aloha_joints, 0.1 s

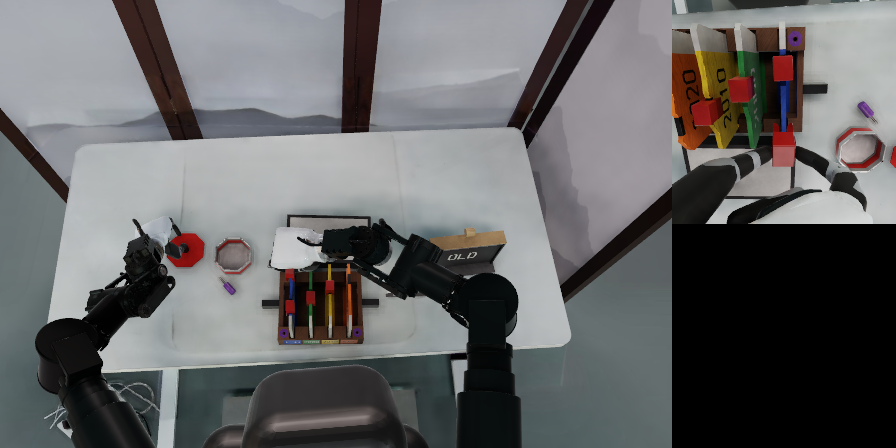R joints 90 -7 -3 61 -103 11 26, 421 61 174, -4 1 -100, 1 100 1, 16, tips -29 133 182, -35 167 190, -34 130 137, -57 132 135, -75 133 133. L joints -67 33 5 -57 50 5 27, 537 325 60, 12 -46 -88, 97 26 0, 31, tips 48 127 182, 54 173 190, 48 129 136, 70 131 131, 89 132 128. Camera 1 -12 1275, 43 -2 -90, -1 -100 2
[-1.163, 0.582, 0.082, -0.992, 0.876, 0.086, 0.472, 0.34, 0.048, 0.127, 0.182, 0.054, 0.173, 0.190, 0.048, 0.129, 0.136, 0.070, 0.131, 0.131, 0.089, 0.132, 0.128, 1.562, -0.126, -0.053, 1.058, -1.803, 0.183, 0.450, 0.18, -0.029, 0.133, 0.182, -0.035, 0.167, 0.190, -0.034, 0.130, 0.137, -0.057, 0.132, 0.135, -0.075, 0.133, 0.133]

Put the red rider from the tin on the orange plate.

[-1.163, 0.582, 0.082, -0.992, 0.876, 0.086, 0.472, 0.39, 0.048, 0.127, 0.182, 0.054, 0.172, 0.190, 0.048, 0.129, 0.136, 0.070, 0.131, 0.131, 0.089, 0.132, 0.128, 1.468, -0.282, 0.044, 1.162, -1.929, 0.147, 0.507, 0.00, -0.029, 0.133, 0.182, -0.035, 0.167, 0.190, -0.034, 0.130, 0.137, -0.057, 0.132, 0.135, -0.075, 0.133, 0.133]
